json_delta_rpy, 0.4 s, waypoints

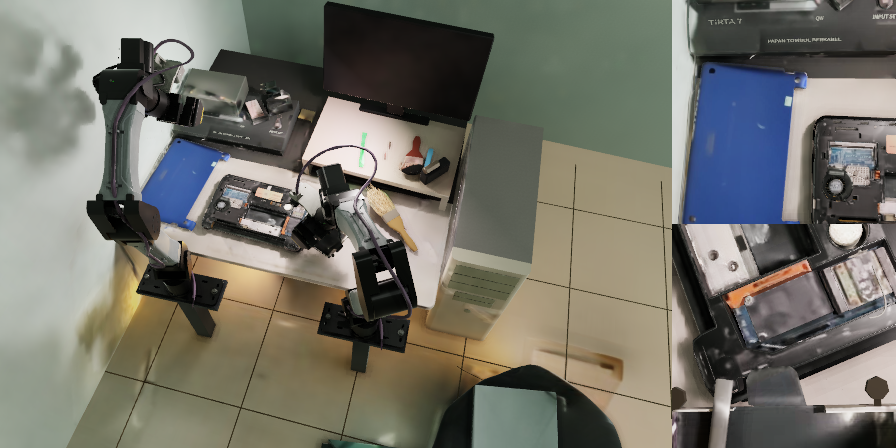R 195 -54 88, 17 49 -86, 91 -41 -5, 82. L 277 275 328, 52 0 -85, 0 -100 0, 94. Camera -473 -274 1284, 49 12 -86, 23 -97 0

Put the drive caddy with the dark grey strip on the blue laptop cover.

{"right": {"position": {"x": 12.9, "y": 70.7, "z": 2.0}, "rotation": {"roll": 1.4, "pitch": -2.0, "yaw": 0.7}, "grip": 0.44}, "left": {"position": {"x": -1.5, "y": -0.3, "z": 46.3}, "rotation": {"roll": -0.8, "pitch": -6.9, "yaw": -0.3}}}
